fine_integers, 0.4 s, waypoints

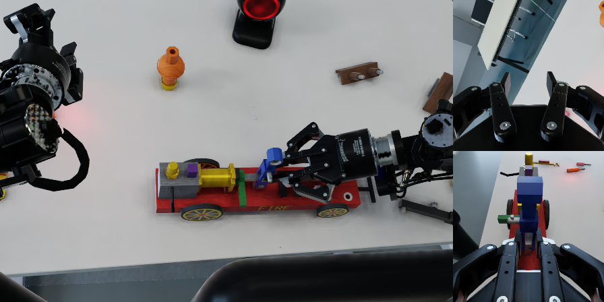R 314 -35 113, 1 87 -50, 100 0 1, 20. L 483 294 243, 88 -9 -47, -45 -46 -76, 53. Camera 3 197 883, 41 -18 -89, -9 -98 16
31377,-3502,11290,-15822,-15923,-9269,2049,48312,29393,24345,-19796,12712,-12652,5250

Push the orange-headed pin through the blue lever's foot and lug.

31258,-3505,10210,-15841,-15921,-9235,0,48327,29400,24372,-19815,12714,-12641,5403
